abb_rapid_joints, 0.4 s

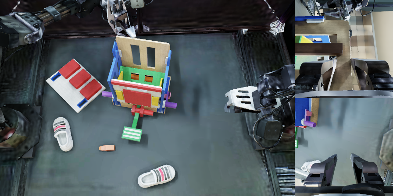R joints 0 -44 49 0 67 -92, 2 -273 183, 0 29 -96, 4 -96 -29, 29. L joints 51 40 -21 -87 105 19, 211 19 259, -84 -55 3, 2 2 100, 24. Camera -231 -17 837, 39 0 -92, -3 -100 -1
T_ROB_R: MoveAbsJ [-0.2,-44.2,48.6,-0.3,67.2,-91.5], vmax, fine, tool0;
T_ROB_R: g_MoveTo 29.1;
T_ROB_L: MoveAbsJ [50.9,39.5,-21.1,-86.6,105.3,18.5], vmax, fine, tool0;
T_ROB_L: g_MoveTo 23.6;

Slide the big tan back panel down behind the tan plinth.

T_ROB_R: g_MoveTo 29.6;
T_ROB_L: MoveAbsJ [50.5,40.0,-19.5,-87.2,104.7,21.2], vmax, fine, tool0;
T_ROB_L: g_MoveTo 0.0;
